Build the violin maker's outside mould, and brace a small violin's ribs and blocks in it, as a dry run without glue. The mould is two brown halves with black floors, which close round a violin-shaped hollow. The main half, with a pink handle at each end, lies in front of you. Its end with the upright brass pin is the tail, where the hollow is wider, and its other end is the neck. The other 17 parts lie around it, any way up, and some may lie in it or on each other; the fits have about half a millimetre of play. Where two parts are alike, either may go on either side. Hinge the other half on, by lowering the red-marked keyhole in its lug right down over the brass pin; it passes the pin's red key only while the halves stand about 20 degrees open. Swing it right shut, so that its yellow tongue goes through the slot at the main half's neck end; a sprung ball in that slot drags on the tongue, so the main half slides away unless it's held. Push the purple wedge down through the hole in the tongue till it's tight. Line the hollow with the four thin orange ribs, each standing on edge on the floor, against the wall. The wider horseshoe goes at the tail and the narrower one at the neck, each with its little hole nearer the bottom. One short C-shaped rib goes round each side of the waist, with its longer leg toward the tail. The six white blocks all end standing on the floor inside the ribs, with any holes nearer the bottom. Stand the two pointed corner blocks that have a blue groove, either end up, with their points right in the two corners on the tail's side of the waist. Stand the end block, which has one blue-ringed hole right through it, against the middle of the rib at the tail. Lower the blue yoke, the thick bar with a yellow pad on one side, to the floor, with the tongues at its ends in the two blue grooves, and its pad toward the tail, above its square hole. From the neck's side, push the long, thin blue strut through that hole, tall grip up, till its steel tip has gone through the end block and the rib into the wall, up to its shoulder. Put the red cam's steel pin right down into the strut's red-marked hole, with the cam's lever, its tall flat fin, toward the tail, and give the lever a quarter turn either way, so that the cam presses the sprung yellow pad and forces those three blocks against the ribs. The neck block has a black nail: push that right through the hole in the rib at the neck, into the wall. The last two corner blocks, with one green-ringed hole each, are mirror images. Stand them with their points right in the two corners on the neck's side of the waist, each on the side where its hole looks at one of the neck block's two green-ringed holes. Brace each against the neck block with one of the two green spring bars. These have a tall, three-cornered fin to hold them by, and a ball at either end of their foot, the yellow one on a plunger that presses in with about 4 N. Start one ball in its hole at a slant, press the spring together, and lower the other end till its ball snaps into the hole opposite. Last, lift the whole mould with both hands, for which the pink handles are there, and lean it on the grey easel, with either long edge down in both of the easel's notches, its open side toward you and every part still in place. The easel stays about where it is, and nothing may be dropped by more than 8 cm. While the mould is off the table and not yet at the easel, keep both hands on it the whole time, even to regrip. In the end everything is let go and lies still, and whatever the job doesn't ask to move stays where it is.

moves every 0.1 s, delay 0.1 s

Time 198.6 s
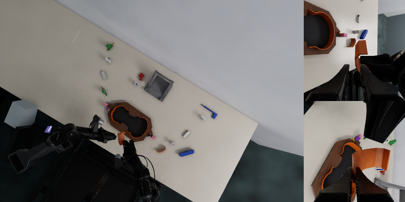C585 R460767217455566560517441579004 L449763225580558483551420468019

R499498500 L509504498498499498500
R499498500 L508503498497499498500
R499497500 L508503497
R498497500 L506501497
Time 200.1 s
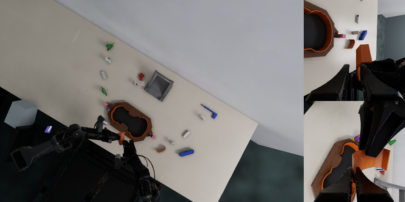C585 R460767217455566560517441579004 L453766224581557483551419470019

hold
hold
L500498499
hold
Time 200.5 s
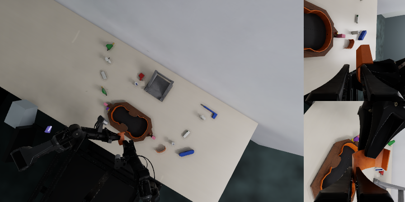C585 R460767217454565560517440578004 L453766224581556483550419471019

hold
hold
hold
hold
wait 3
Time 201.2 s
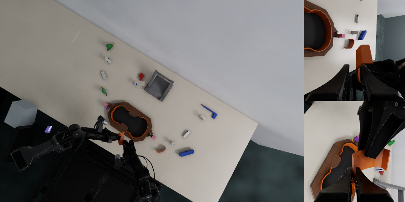C585 R460767217454565560517440578004 L453766224581556483551419472019

hold
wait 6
L500500500500500500481
L500500500500500500481
L500500500500500500494
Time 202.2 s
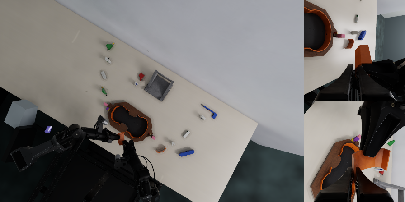C585 R460767217454565560517440578004 L454766223581556483550418471005

hold
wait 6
R500500500500500500515
R500500500500500500515
R500500500500500500511
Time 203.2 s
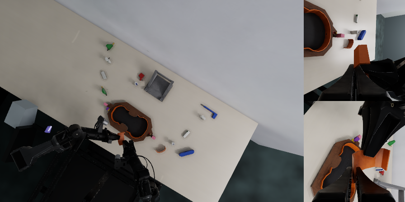C585 R460767217454566560517440578012 L454765223581556482550418471002

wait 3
R502497498
R504495495
R506491491
R509489488
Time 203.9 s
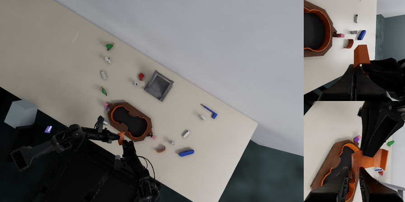C585 R460766216454565561517440578017 L454765223581556482550418471002

R512487485
R513485484
R516488487496506503500 L498501504495497503499
R519491491493511506500 L495501509491495507499
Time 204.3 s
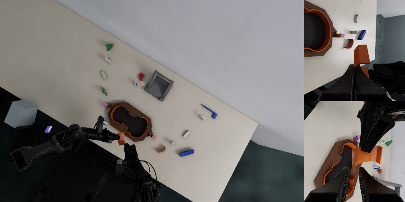C585 R463761212454565561518439578017 L453765224581556483550418472002

R522496495490516510500 L497506512486492510499
R523498497489518511500 L501509513485491512499
R522499498489519512500 L505512513484489513499
R521499498489520512500 L506513514484488513499
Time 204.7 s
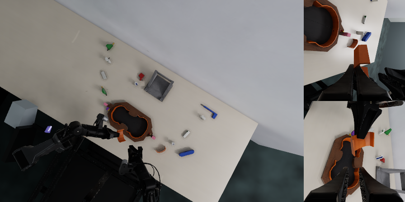C585 R470759211458566563537449578017 L452768227576562482561422488002

R521500497489520512500 L507515514485488513499
R521501497489520512500 L507516514485488514499
R521501497490520513500 L507517514485487514499
R520501497490520513500 L507518515486486514499
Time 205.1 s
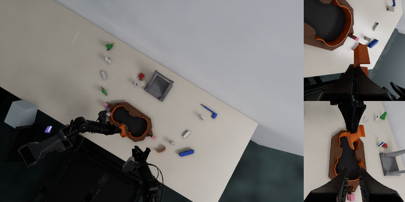C585 R477759210464568564560464572017 L454774232569570481572432511002

R520501496491520513500 L506519515486486514499
R519502495490520513500 L506520515487485513499
R519503495491520513500 L506520514487485513499
R519504494491520513500 L506521514488485514499
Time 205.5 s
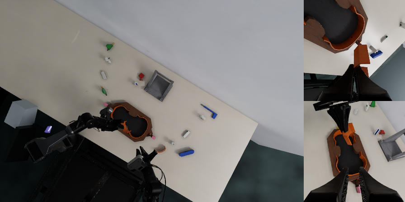C585 R483759209468569565579481559017 L456781236561577481578447533002

R519504494491520513500 L506522515488484514499
R519506493491520513500 L505523515489484514499
R518508493491520513500 L506524513489484514499
R518508493491520513500 L506525512490484514499
